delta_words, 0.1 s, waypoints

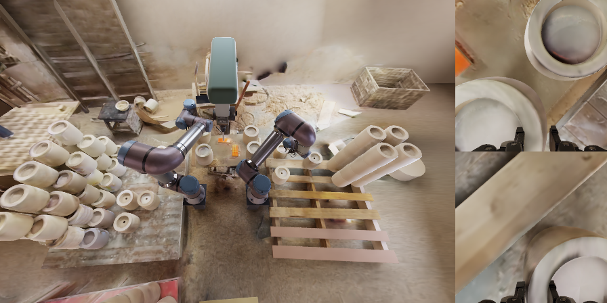R 588 1368 825, -1 100 0, -71 0 70, 25. L -238 1034 787, -1 100 0, -70 0 -71, 28. Camera 1403, 0 86 52, 100 0 0

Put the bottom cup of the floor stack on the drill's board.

R up 1 tipaway 0 close 25 L right 3 up 1 near 2 cw 1 close 27
